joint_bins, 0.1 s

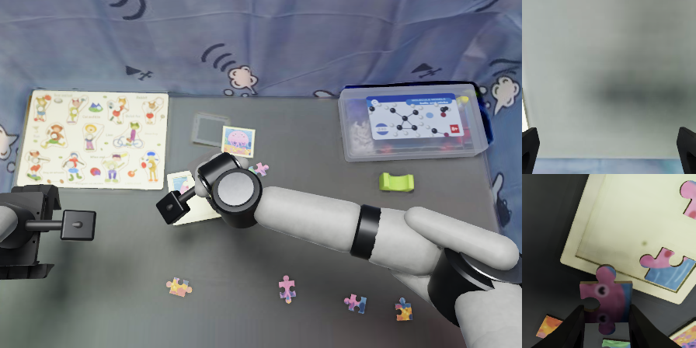R joints -48 17 -74 -97 -34 38 -77, 400 63 54, 1 1 -100, 82 57 1, 27. L joints -62 91 -80 -124 -2 25 -55, 302 331 138, 0 0 -100, -100 -4 0, 89. Camera 230 -6 743, 29 -1 -96, 1 -100 1

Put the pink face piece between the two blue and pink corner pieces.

129 122 128 133 127 134 126 63 128 128 128 128 128 128 128 253
